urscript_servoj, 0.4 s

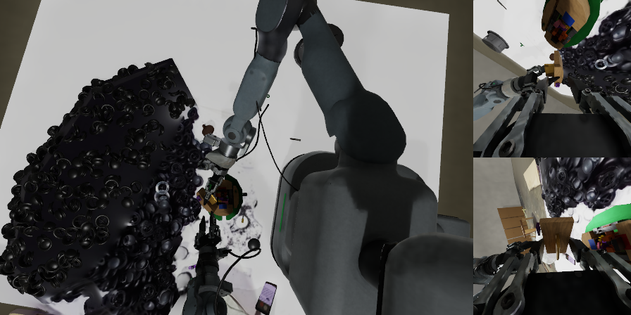R joints 21 33 -107 113 149 -3 -19, 343 -15 325, 24 86 -45, -18 -42 -89, 47. L joints -4 -18 68 -126 88 -26 3, 328 38 365, 20 -70 -68, 68 60 -42, 38. Camera 246 -89 1187, 2 -12 -99, -99 -16 0
servoj([0.3603, 0.5800, -1.8658, 1.9663, 2.6039, -0.0579, -0.3381]) # right
rq_move(137) # right
servoj([-0.0688, -0.3154, 1.1932, -2.2074, 1.5404, -0.4510, 0.0452]) # left
rq_move(159) # left

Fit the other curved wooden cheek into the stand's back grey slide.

servoj([0.3579, 0.5804, -1.8618, 1.9692, 2.6038, -0.0563, -0.3368]) # right
rq_move(249) # right
servoj([-0.0536, -0.3578, 1.2013, -2.1815, 1.5449, -0.4313, 0.0632]) # left
rq_move(161) # left
